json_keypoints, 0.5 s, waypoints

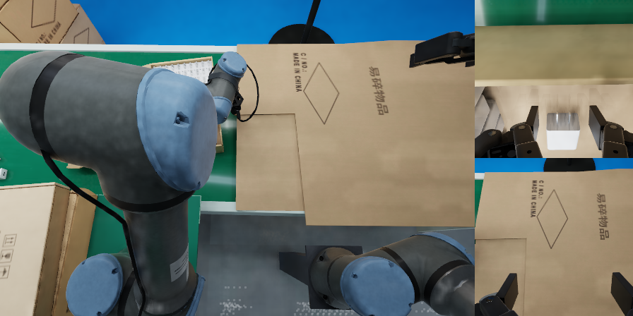R 374 -337 435, 48 0 -88, 2 -100 1, 87. L 510 145 -35, -7 42 -90, -99 -14 1, 50. Camera 80 -3 768, 33 1 -94, 1 -100 0
{"right": {"points": [316.3, -337.6, 540.2, 373.1, -283.6, 434.7, 374.9, -391.1, 435.4]}, "left": {"points": [517.7, 93.8, 72.9, 474.9, 139.7, -35.2, 544.3, 149.7, -35.7]}}

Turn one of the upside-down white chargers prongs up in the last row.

{"left": {"points": [517.8, 84.3, 63.2, 487.8, 143.0, -39.5, 531.6, 148.7, -39.6]}}
